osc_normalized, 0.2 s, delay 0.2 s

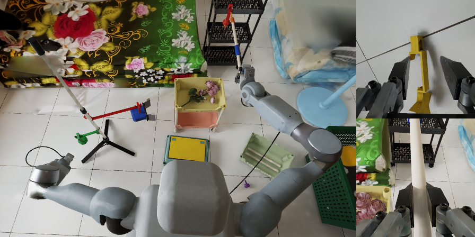R 759 -283 552, 81 -3 -58, 6 -99 13, 15. L 274 778 88, 18 42 -89, -36 -81 -46, 38. Camera -48 40 1535, 45 1 -89, 6 -100 2

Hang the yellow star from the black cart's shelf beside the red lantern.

[0.000, 0.000, 0.000, 0.000, 0.000, 0.000, 1.00, -0.002, -0.003, -0.004, 0.000, 0.000, 0.000, 0.24]
